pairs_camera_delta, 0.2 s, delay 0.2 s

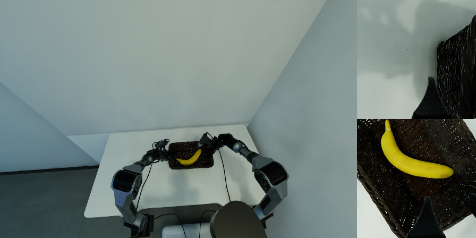R 184 213 901, -30 48 82, 43 -70 57, 52. L -58 262 952, 35 30 89, 91 -32 -25, 47. Camera 962, -3 -65 -76

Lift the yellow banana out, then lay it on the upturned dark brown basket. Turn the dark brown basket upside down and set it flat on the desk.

R: position x=-25 y=-7 z=-4 rotation rx=+5.6 ry=-15.2 rz=-25.6 grip=+6 | L: position x=+4 y=-5 z=-4 rotation rx=+1.5 ry=+0.9 rz=+0.8 grip=+1
